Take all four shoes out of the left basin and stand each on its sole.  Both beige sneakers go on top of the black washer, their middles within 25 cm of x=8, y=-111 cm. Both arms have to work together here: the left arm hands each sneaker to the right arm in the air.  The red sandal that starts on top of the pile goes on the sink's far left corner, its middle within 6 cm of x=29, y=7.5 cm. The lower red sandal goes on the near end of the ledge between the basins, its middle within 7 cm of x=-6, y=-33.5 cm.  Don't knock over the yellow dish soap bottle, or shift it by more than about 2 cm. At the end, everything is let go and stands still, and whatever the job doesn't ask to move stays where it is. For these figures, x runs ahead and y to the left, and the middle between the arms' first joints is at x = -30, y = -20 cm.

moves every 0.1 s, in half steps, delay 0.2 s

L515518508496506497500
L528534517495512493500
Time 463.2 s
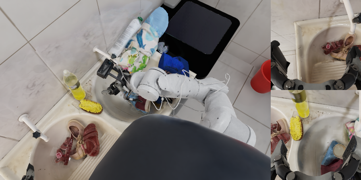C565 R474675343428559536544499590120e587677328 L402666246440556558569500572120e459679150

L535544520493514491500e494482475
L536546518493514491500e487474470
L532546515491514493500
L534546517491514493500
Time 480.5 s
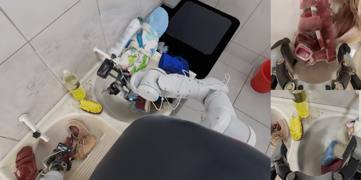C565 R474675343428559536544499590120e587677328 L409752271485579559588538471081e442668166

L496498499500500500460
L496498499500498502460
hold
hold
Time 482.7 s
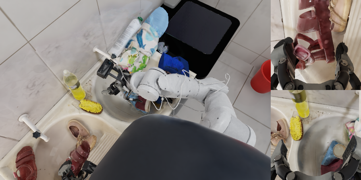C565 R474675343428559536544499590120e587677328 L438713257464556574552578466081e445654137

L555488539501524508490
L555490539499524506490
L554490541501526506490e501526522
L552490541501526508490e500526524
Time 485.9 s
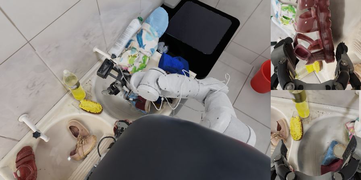C565 R474675343428559536544499590120e587677328 L491712299522556580478583449081e439666179

L508502499
L506502499
L504500499
hold
hold
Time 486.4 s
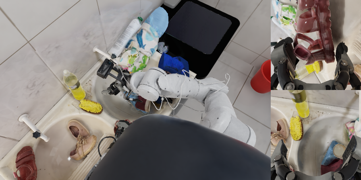C565 R474675343428559536544499590120e587677328 L491712299523556580478583449081e439666179

hold
L503500496500500500519
L501498494500500500519
L499498496500500500516
L494498499
L484472471
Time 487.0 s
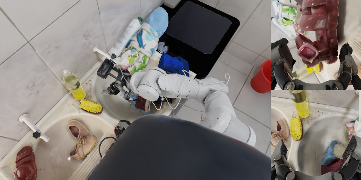C565 R474675343428559536544499590120e587677328 L492712298523556580478583449098e439666178

L471446443
L455462454498494500500
L447492475496492497500
L443512487495492495500
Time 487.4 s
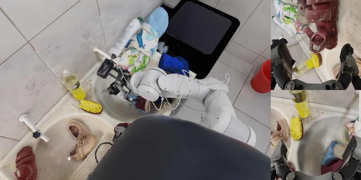C565 R474675343428559536544499590120e587677328 L488706290523557579479582447098e437662171

L438518492495490495500
L436520496494490497500
L436522496494490497500
L436520496494490497500
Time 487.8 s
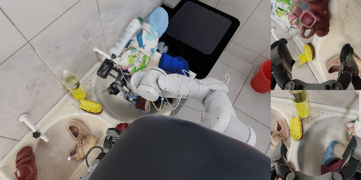C565 R474675343428559536544499590120e587677328 L478710287522559578486580442098e436659166

L436520494494490497500
L436520494496490497496
L436522494495490495500
L436522492495490495500
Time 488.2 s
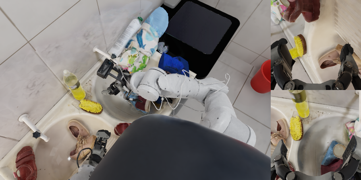C565 R474675343428559536544499590120e587677328 L467714286519562576492578439098e435658163

L436520494494490497500
L436520494494490497500
L436520494494490497500
L435520492494488497500
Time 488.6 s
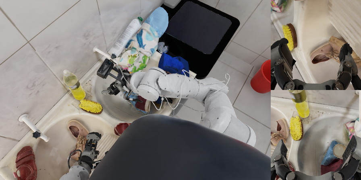C565 R474675343428559536544499590120e587677328 L457719284518565574499576435095e435656162

L436520492494490497500
L436520494494490497495
L436520494494490497495
L440520495495490495500
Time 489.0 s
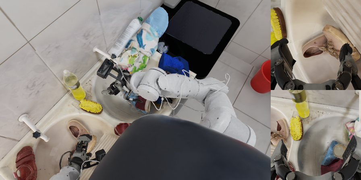C565 R474675343428559536544499590120e587677328 L445724282516568572506572431094e435656162

L438520492493490495500
L438522492493490495500
L440522493495490495500
L443526491493488495500
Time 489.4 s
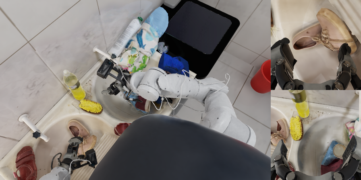C565 R474675343428559536544499590120e587677328 L435729280515570569514568428091e434656163

L443526489491488494500
L447528488491488493500
L448532486491488491500
L454538481490486488500
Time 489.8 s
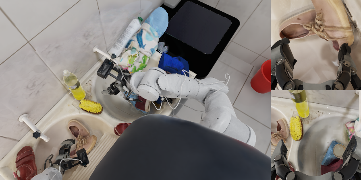C565 R474675343428559536544499590120e587677328 L425736278514574566523562425091e434657166

L459540479488484488500
L473542478488486486500
L485536479490488488500
L489530482491490491500
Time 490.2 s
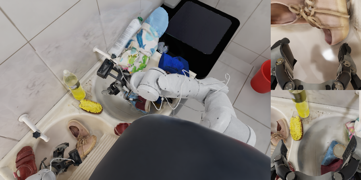C565 R474675343428559536544499590120e587677328 L419744274516578561536553423091e435658169

L491516491495494495500
L491512493497494495500
L491514493497494495500
L491516491495494495500
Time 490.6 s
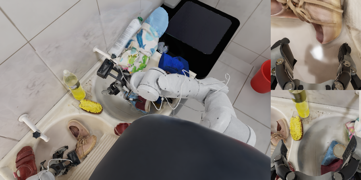C565 R474675343428559536544499590120e587677328 L418748271517579558543547423091e435660171

L493512493497496495500
L495510495499496496500
L493512493496496497500
L495512493496496497500
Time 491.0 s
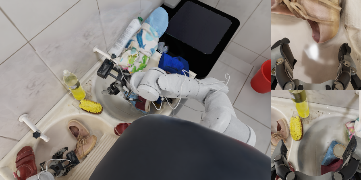C565 R474675343428559536544499590120e587677328 L417752269519580557547543423091e436661172

L495508495496496497500
L495504495
L494500499
L494498499
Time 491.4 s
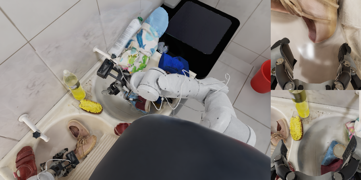C565 R474675343428559536544499590120e587677328 L417753268520581555549540423091e436662173

L494498499
L494498499
L494498499
L496500499
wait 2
L505514509
L512526516
L516522513
L515522508500500498500
L513524510
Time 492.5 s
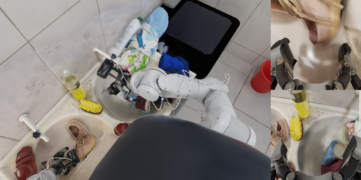C565 R474675343428559536544499590120e587677328 L418756271519581556550541424091e437664176

L519524511
L513514508
L509512506
L509514506
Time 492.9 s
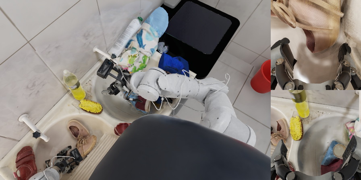C565 R474675343428559536544499590120e587677328 L420759273519581556550541424091e438665178

L511514506
L511514506
L509512506
L511514506
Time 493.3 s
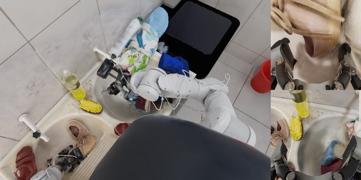C565 R474675343428559536544499590120e587677328 L421762274519581556550541424091e439666180

L509510506
L508506501500502498460
L504502501500502498460
L502502500500500500460
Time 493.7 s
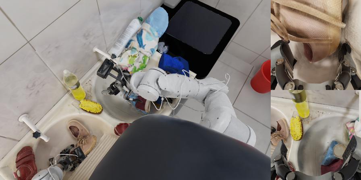C565 R474675343428559536544499590120e587677328 L422763275520581556550541424078e439667181

L501496508502500500460
L501496508502500500460
L501496508502500500460
L501496508
